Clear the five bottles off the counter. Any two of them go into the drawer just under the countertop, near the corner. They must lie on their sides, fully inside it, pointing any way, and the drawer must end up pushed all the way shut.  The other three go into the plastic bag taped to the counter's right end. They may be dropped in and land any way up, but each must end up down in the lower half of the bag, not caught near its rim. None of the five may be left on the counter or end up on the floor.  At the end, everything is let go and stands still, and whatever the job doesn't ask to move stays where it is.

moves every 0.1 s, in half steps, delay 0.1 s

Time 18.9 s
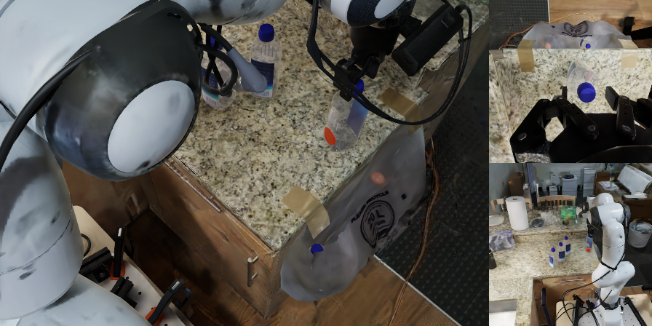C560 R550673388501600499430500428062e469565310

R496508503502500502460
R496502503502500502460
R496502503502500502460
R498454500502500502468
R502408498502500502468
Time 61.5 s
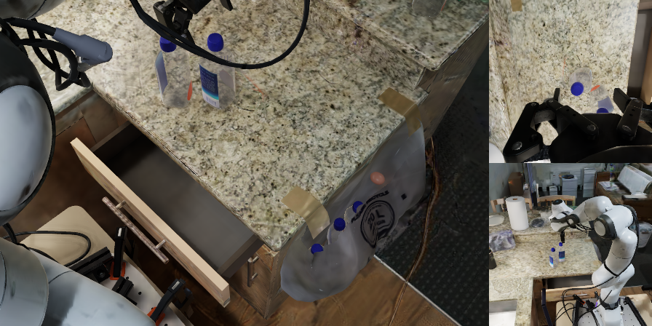C560 R486656408519598511431521431087e446557290

R502508534526484547500
R500512530528484547500
R500514528528484547500
R497518525528486545500
R497520523528486545500
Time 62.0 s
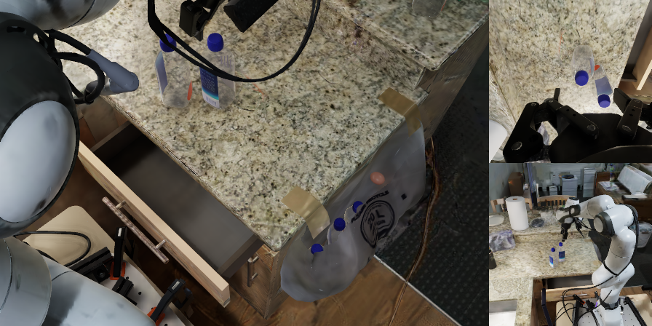C560 R487657412490596525432512427087e450557291

R492522519528486545500
R490524515528486547500
R490522515526484547500
R490520515526484547500
R492518515526486545500
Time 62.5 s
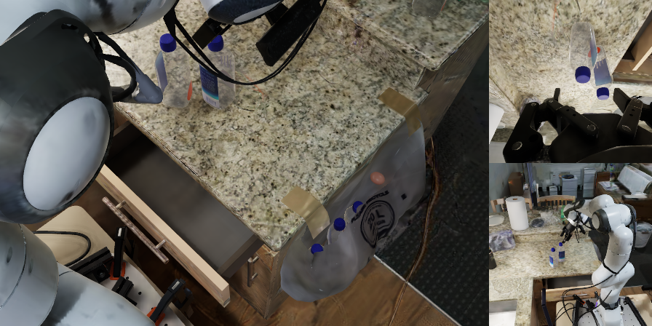C560 R486662414459582539437505423087e455558297

R494518517526488541500
R496516515523490535500
R496514515520492532500
R496510515518492530500
R494510515518492530500
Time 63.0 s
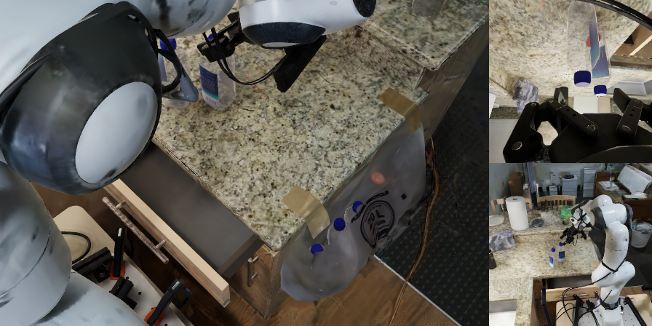C560 R485666414439565544442501419087e462561304

R498506512516494526500
R500504512512498517500
R502498512508500511500
R499492510507500505500
R497488510505500505500
